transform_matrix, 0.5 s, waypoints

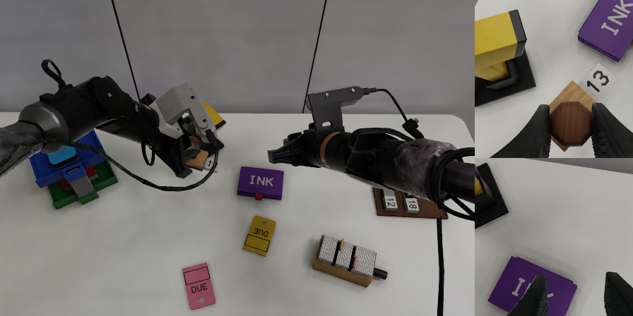R 432 -100 144, 67 26 -69, 29 -95 -9, 33. L 427 97 150, 33 -46 -83, -89 -43 -13, 24. Camera -2 20 688, 59 -1 -80, -2 -100 0
right matrix: 0.682 0.287 0.673 0.432 0.141 -0.954 0.264 -0.100 0.718 -0.085 -0.691 0.144; gripper: 0.033
left matrix: 0.297 -0.895 0.334 0.427 -0.780 -0.429 -0.456 0.097 0.551 -0.125 -0.825 0.150; gripper: 0.024

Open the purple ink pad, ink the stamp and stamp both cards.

right matrix: 0.800 0.068 0.597 0.415 -0.007 -0.992 0.123 -0.058 0.601 -0.102 -0.793 0.114; gripper: 0.034
left matrix: 0.317 -0.867 0.385 0.434 -0.784 -0.468 -0.408 0.130 0.534 -0.172 -0.828 0.144; gripper: 0.000
